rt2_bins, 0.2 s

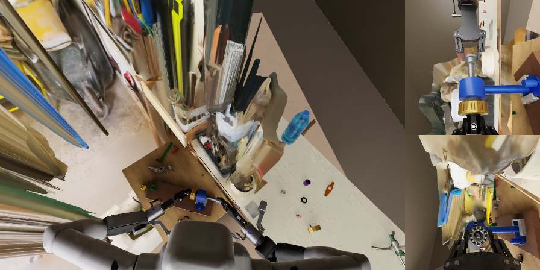R 279 -78 98, 69 73 -3, -4 0 -100, 36. L 318 85 98, 59 -81 -1, -1 0 -100, 24. Camera 37 12 1202, 47 2 -88, 5 -100 1

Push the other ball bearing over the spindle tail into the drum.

0 129 130 128 128 128 128 255 128 128 128 128 128 128 255
